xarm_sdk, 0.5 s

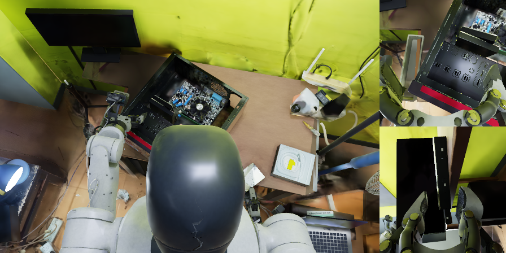R 209 -253 13, 99 9 -10, -10 -1 -100, 45. L 457 251 268, 80 -11 -59, -15 -99 -2, 121. Camera 6 -10 1352, 34 2 -94, 4 -100 -1
right.set_servo_cartesian([209.0, -252.9, 13.0, -95.6, 0.1, -84.7])
right.set_gripper_position(316)
left.set_servo_cartesian([457.4, 251.1, 268.0, -178.1, -53.5, -9.9])
left.set_gripper_position(850)

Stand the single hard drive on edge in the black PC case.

right.set_servo_cartesian([225.2, -251.6, 14.7, -94.9, 0.0, -85.2])
right.set_gripper_position(56)
